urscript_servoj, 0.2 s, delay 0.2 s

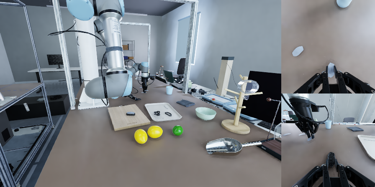R joints 4 -60 84 -54 39 72, 383 -65 17, 81 12 -57, 14 -99 -1, 29. L joints -36 -140 -70 -100 -114 -61, 525 85 33, 0 1 -100, -5 -100 -1, 25. Camera 49 -1247 464, 29 91 -31, 95 -31 0
servoj([0.0671, -1.0536, 1.4616, -0.9473, 0.6731, 1.2585]) # right
rq_move(172) # right
servoj([-0.6260, -2.4391, -1.2274, -1.7476, -1.9897, -1.0634]) # left
rq_move(183) # left

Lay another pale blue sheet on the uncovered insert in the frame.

servoj([0.0665, -1.0568, 1.4618, -0.9487, 0.6753, 1.2572]) # right
rq_move(254) # right
servoj([-0.4674, -2.5479, -1.2647, -1.6555, -1.8812, -1.4288]) # left
rq_move(255) # left
